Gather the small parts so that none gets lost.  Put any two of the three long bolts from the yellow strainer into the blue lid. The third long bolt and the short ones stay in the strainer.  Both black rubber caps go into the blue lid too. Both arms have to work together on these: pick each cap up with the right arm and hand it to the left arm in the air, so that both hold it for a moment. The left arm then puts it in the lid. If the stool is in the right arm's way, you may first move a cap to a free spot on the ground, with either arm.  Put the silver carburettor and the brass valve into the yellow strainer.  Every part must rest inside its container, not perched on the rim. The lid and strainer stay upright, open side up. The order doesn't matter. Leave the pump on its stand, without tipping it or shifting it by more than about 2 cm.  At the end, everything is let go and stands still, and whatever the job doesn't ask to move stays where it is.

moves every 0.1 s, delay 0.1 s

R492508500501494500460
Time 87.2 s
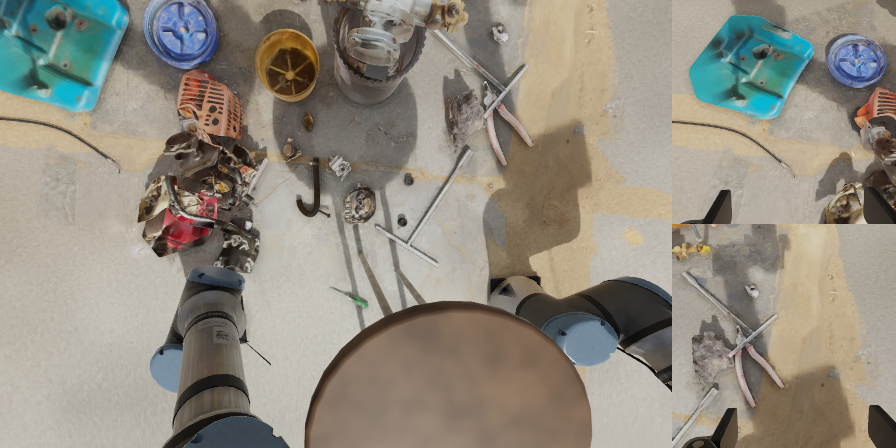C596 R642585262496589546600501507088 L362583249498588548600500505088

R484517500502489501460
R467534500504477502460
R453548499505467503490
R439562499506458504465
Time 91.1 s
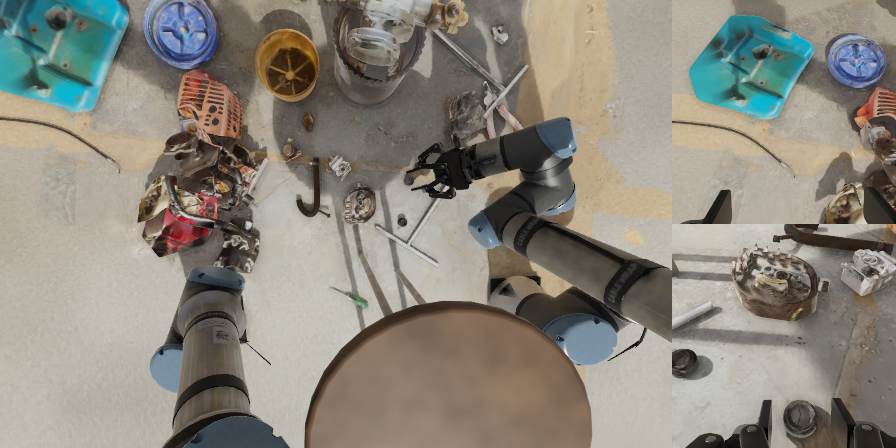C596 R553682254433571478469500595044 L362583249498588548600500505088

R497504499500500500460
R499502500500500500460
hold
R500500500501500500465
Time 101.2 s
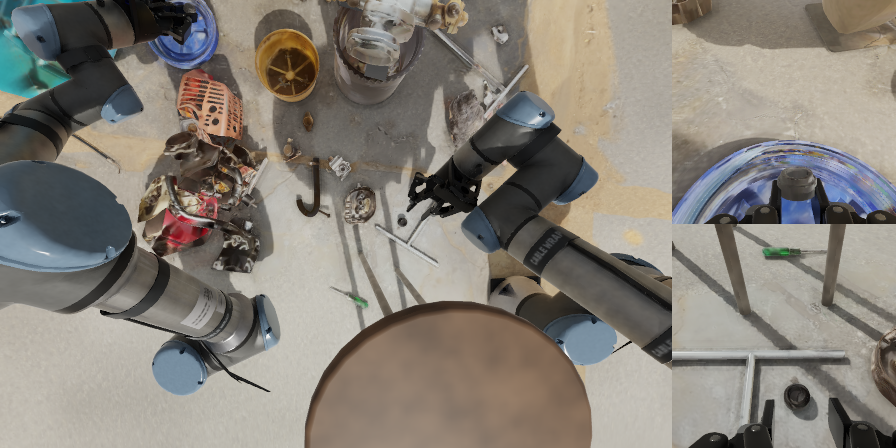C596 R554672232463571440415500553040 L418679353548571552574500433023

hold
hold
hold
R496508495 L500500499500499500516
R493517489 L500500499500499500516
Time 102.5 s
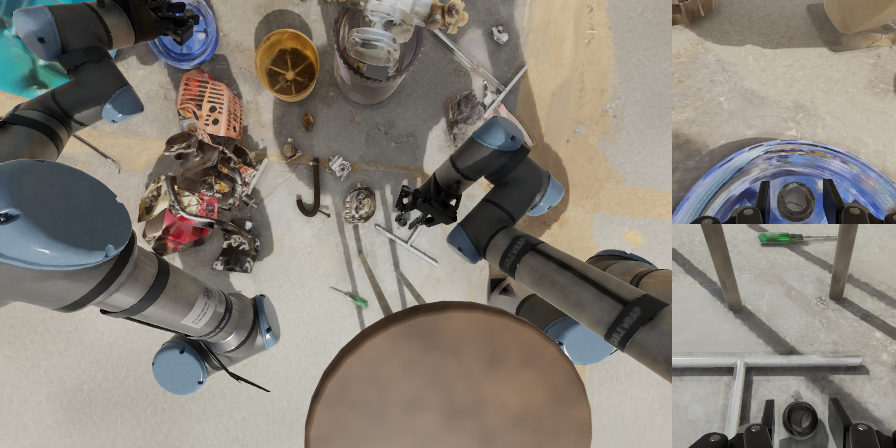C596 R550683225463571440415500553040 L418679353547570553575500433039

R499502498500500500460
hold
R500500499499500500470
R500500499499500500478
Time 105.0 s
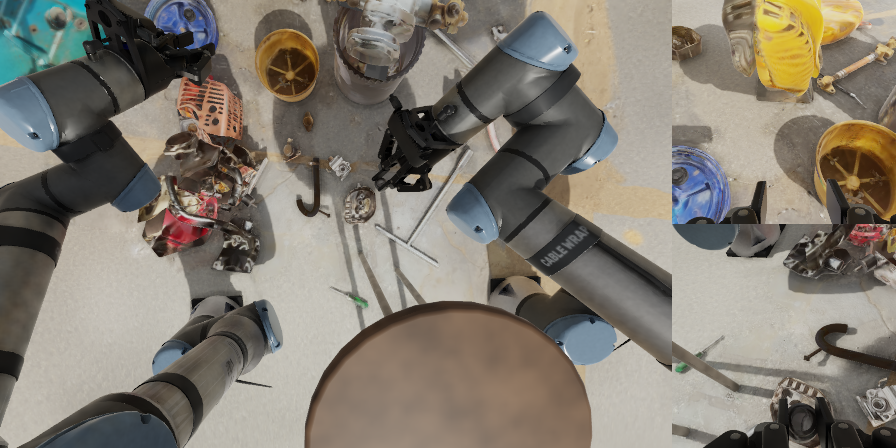C596 R523638252452573451460532586022 L442637315539568562588492453044

R434429548482535489490 L561439425501486495500
R434429548481535490490 L560439425501485495500
R434429548481535491490 L560440425501485494500
R439434544482533492490 L560440425501485494500
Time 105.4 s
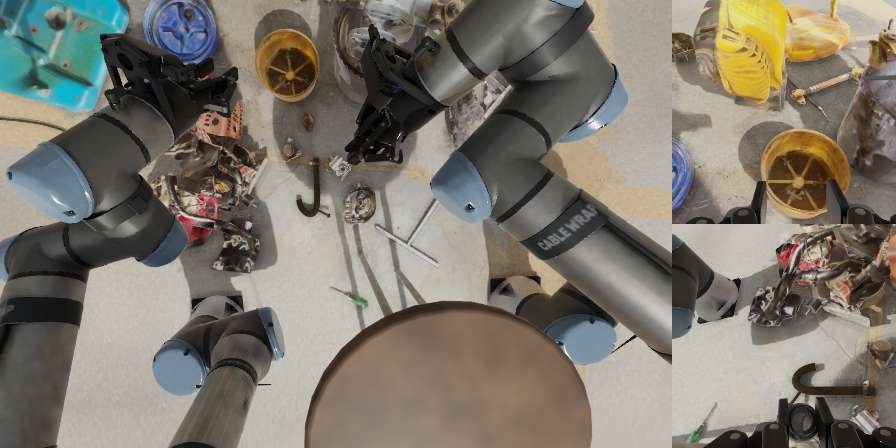C596 R508621264445571456490547588022 L457623298534566567592489464044

R444440540483530493490 L560440425501486494500
R455452532486524495490 L560440425501486494500
R465463524489518496490 L560440424501486495500
R477476516493512498490 L560447433502486495500
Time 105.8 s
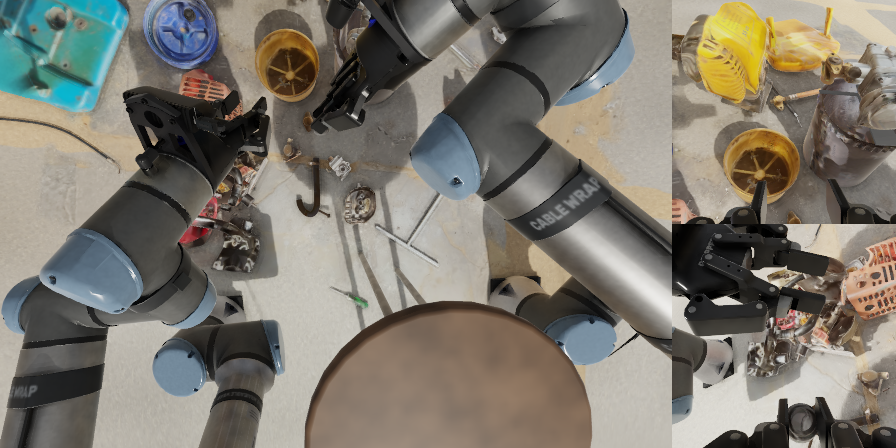C596 R494606274439569462515558580022 L471609280529564571596484475044

R486486509496507499490 L560452441502486495500
R492493504498504499490 L548472466502490496500
R495497502 L536490489501493497500
R497498501 L523499500501496498500
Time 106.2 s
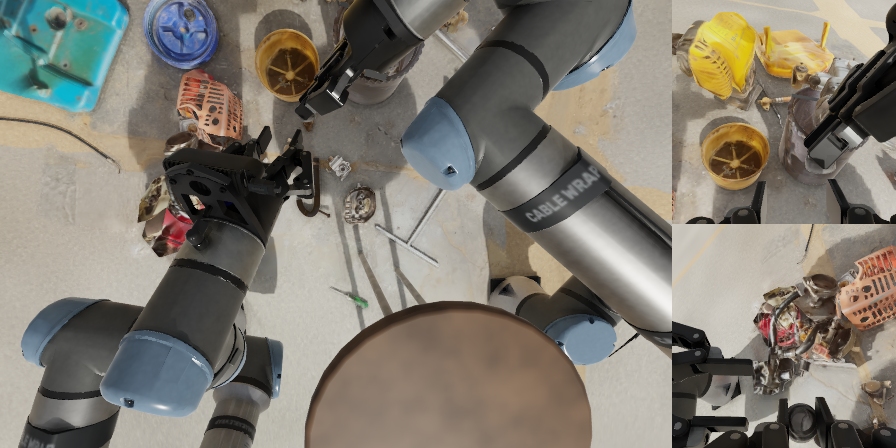C596 R490602277437568463522561576022 L485598267523563574597481486044

R497499500 L513503505
R498500500 L507502503
L504500501
L502499500
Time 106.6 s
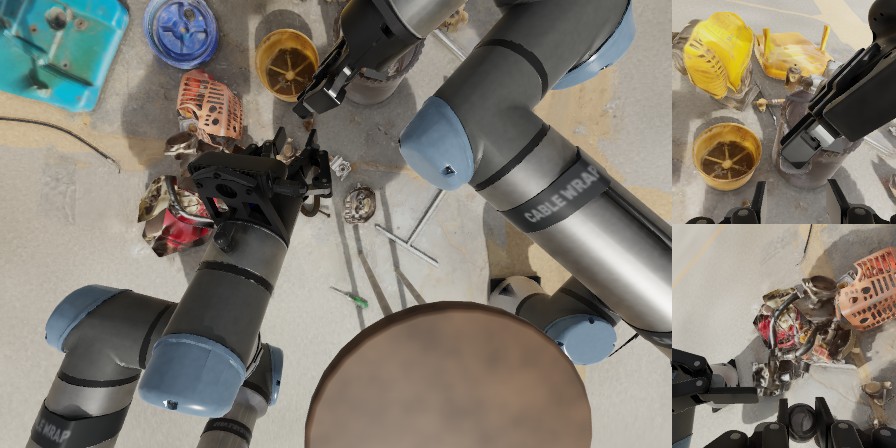C596 R490601277437568464523561575022 L489599268522562575597480488044

L501498499
L501498499
L500498499
hold
L501503505
L502509511
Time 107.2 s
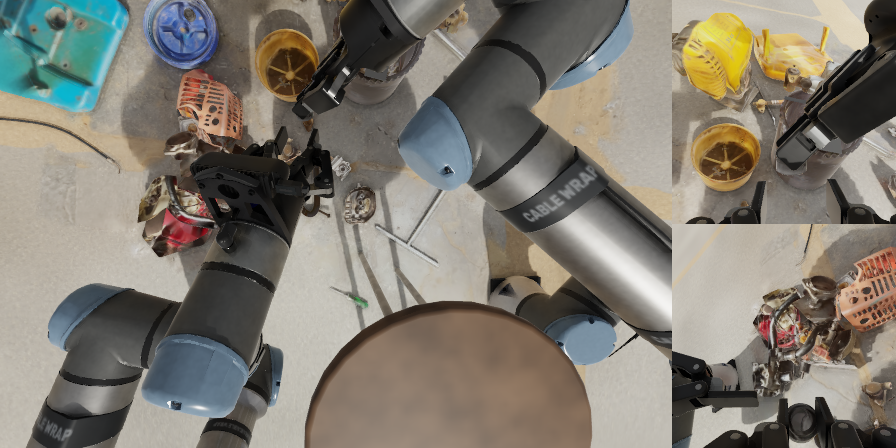C596 R489602277437568464523561575022 L490599268522562575597480488044

L503515518
L505520523
L505519522
L504518521
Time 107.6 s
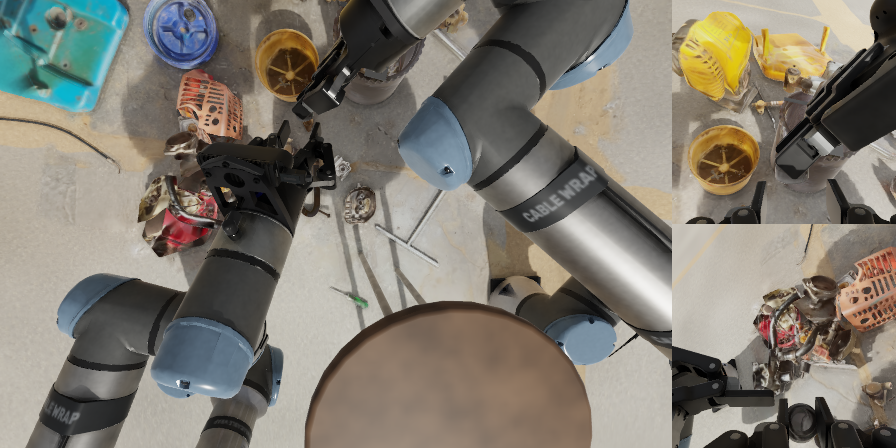C596 R490602277437568464523561576022 L491601271522562575597480488044

L503513515
L501509510
L500505506500500500460
L500503503500500500460
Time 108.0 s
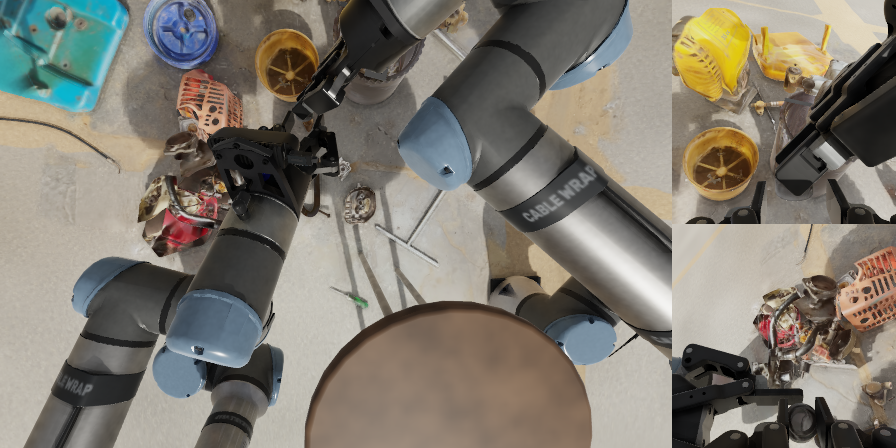C596 R490602277437568464523561575022 L492604275522562575597480488044

L500502502500500500460
L500502502
L499502501500500500463
L500502500500501500477
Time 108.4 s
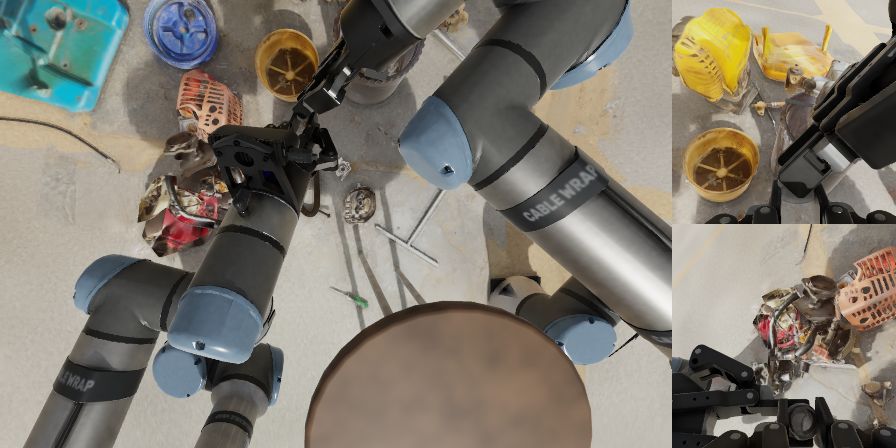C596 R490602277437568464523561575022 L491605275522562576597480488023

L500501500500501500477
L500501500500500500477
R499499499
R499499498
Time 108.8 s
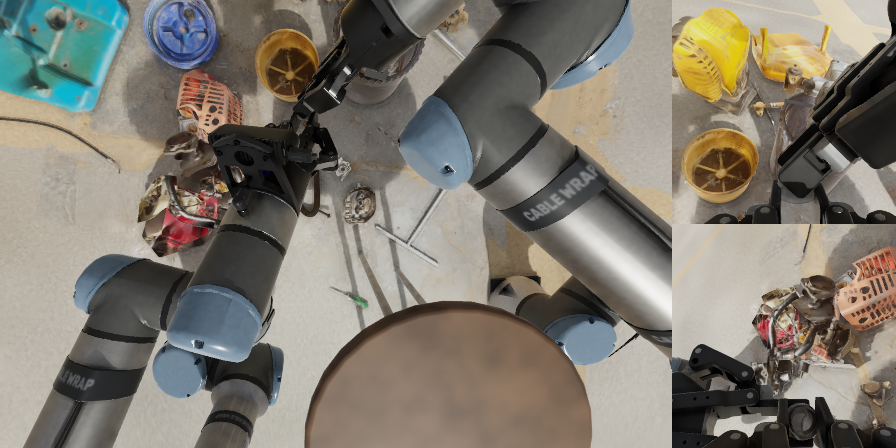C596 R490602277437568464523561575022 L492605275522561576597480488023

R499499498
R499499498
R499499498
R499499498
R499499499
R499499499
R499499499
R499499498
R499499498
R499499498
R499499498
R499499499
R499499499500499500522
R499498499500499500522
R499498499500499500522
R499499499500499501522
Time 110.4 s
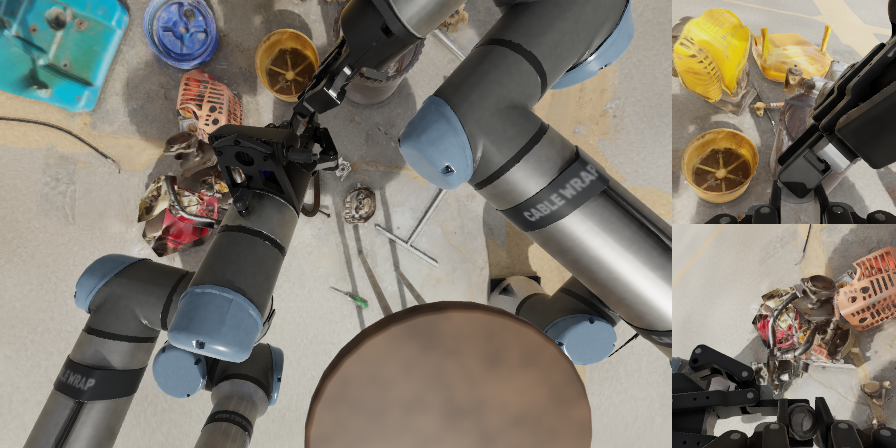C596 R490602277437569464523561576023 L492605276522561576597480488023

R506492503500500501521
R513486507500500500506
R528473513 L495495492
R542462518 L490489485499501500490
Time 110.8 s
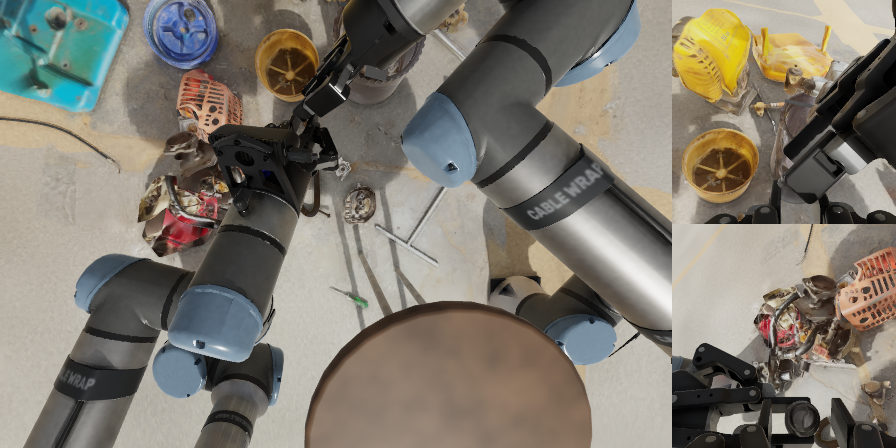C596 R491601278437568463523562576044 L492605275522561576597480488023

R559461515 L474499497499505502490
R572463511 L458511511499508503490
R585475499 L445527530499511504490
R593486489 L436538544499513505490
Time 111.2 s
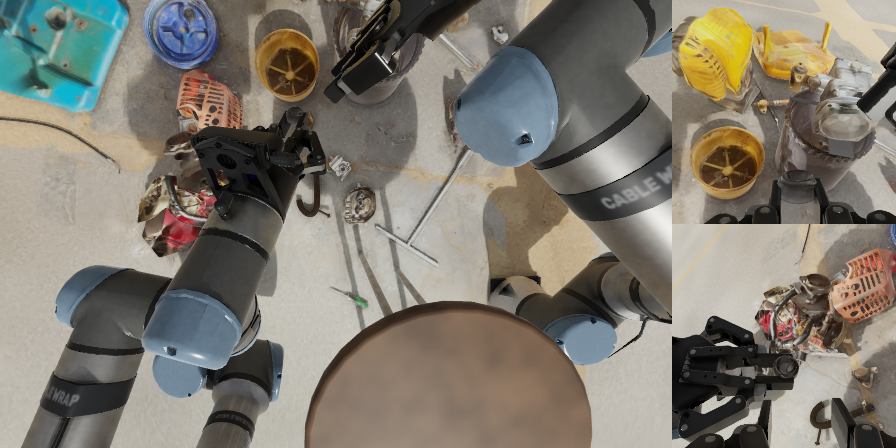C596 R504592281437568463523561576044 L486605275524562574597481485023

R598498480 L430545553500514505490
R601504475 L427550558500515505490
R602508472 L426552560500515505490
R602511470 L425553560500516505490
